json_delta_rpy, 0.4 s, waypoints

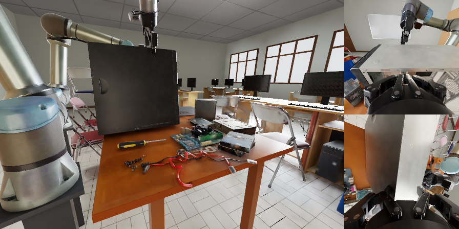R 470 -59 443, 31 54 -78, 7 81 59, 82. L 507 72 384, -23 -90 -37, -97 25 0, 0. Camera 82 -757 271, 59 77 -24, 79 -61 0

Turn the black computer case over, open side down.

{"right": {"position": {"x": 3.0, "y": 15.4, "z": 4.7}, "rotation": {"roll": 0.1, "pitch": 0.0, "yaw": 0.1}}, "left": {"position": {"x": 4.4, "y": 14.5, "z": -1.4}, "rotation": {"roll": -0.1, "pitch": -0.1, "yaw": 0.1}, "grip": 0.01}}
